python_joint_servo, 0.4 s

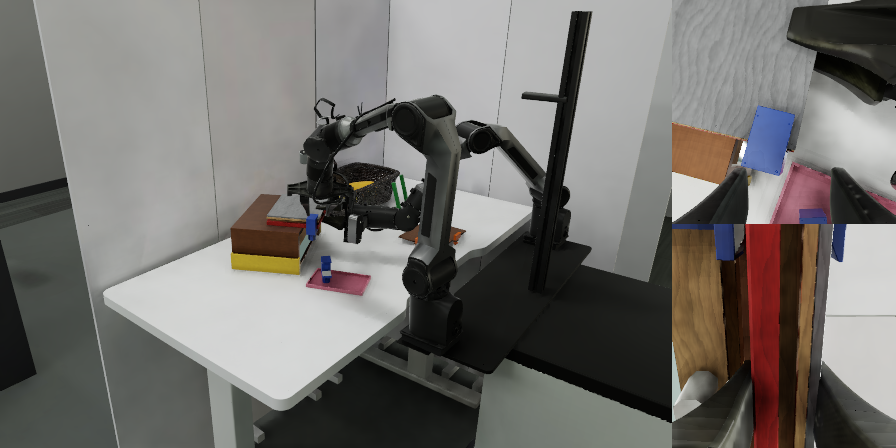R joints 56 139 -78 28 -61 -105, 416 129 123, 86 50 1, -1 -1 100, 26. L joints -3 88 -60 -25 44 62, 356 206 169, 37 -36 -86, -73 -68 -2, 37. Camera -441 1112 636, 59 -71 -38, -77 -64 1
right.servo_j([0.976, 2.420, -1.356, 0.486, -1.059, -1.826])
right.gripper.move(0.026)
left.servo_j([-0.059, 1.530, -1.048, -0.436, 0.766, 1.079])
left.gripper.move(0.037)

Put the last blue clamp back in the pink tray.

right.servo_j([0.981, 2.420, -1.355, 0.496, -1.053, -1.826])
right.gripper.move(0.000)
left.servo_j([-0.070, 1.637, -1.213, -0.362, 0.916, 1.111])
left.gripper.move(0.038)
